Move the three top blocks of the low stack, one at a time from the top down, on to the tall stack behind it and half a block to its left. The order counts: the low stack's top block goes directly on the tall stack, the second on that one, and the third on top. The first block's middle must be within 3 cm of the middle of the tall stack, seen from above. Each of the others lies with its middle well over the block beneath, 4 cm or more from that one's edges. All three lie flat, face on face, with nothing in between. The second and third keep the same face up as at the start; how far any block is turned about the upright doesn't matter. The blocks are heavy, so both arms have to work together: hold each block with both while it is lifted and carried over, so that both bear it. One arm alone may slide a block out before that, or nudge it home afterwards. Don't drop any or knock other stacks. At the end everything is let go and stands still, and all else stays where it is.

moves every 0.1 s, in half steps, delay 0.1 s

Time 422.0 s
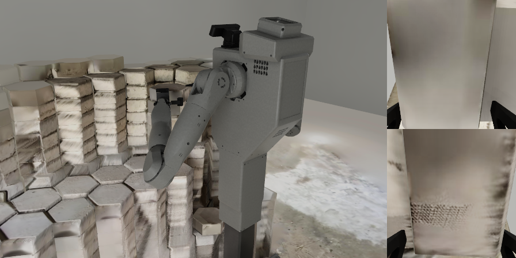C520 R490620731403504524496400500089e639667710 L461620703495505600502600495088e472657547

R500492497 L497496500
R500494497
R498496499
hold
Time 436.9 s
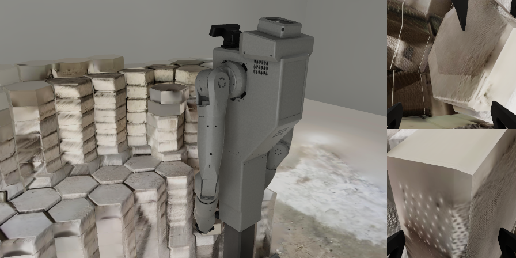C520 R543820705431566530439425526091e614683669 L519799681508544589541580457089e524681578

R503504500500500500500
R510510498498500496500
R512512495497498495500
R512512495497498495500
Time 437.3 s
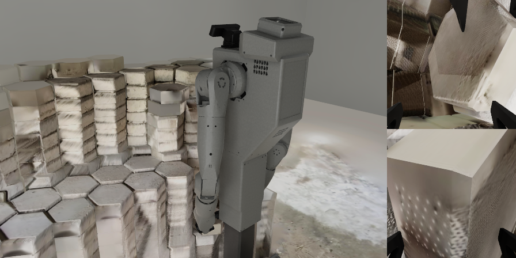C520 R542821705431565530440424526091e612683670 L519799681508544589541580457089e524681578

R517514496496500492500
R521518494495500488500
R522520492495500488500
R522518492496500489500
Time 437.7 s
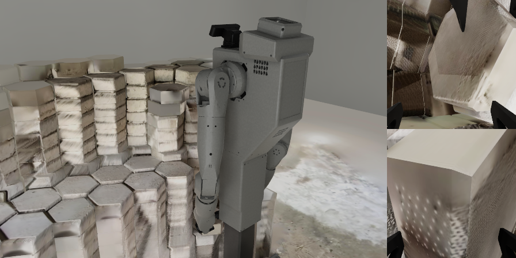C520 R542821705430565529440424526091e612683670 L519799681508544589541580457089e524681578

R521518494496500489500
R521518494496500489500
R522518495496500489500
R522518495496502489500
R521518494496502489500
R521518494496500489500
R521518491496500489500
R521518491496500489500
R521518494496500489500
R521518494496500489500
R521518494496500489500
R521518494496500489500
R521520494496502492500
R519520495496500492500
R518520494498500493500
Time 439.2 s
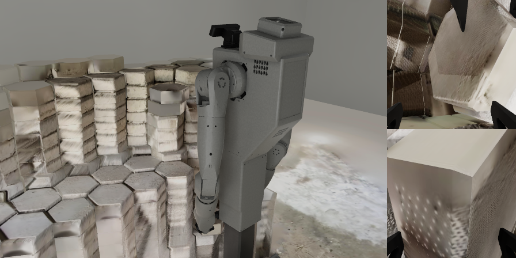C520 R542821705430565530440424526091e611683670 L519799681508544589541580457089e524681578

R519520495498500493500
R518520497498500493500
R519520495498500493500
R519520495496500492500
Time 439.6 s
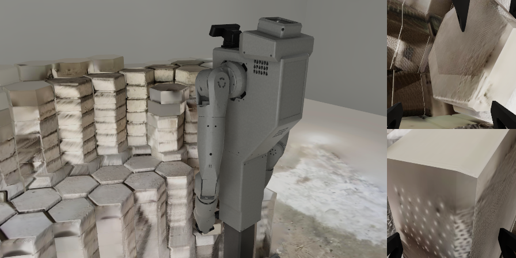C520 R542821705428562531443422525091e607683670 L519799681508544589541580457089e524681578

R519520495496500489500
R519520495495500488500
R519520495495500488500
R519520495495500488500
R519520495496500489500
R519520495496500489500
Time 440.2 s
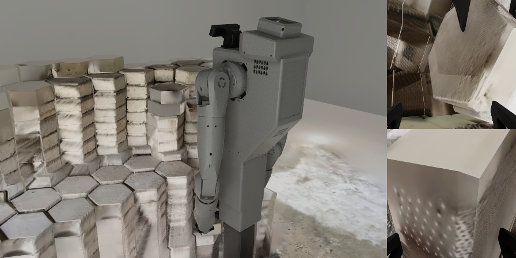C520 R542821705428562531443421524091e605683670 L519799681508544589541580457089e524681578

R519518495495500488500
R521518494495500488500
R525522495495500488500
R519520495496502489500
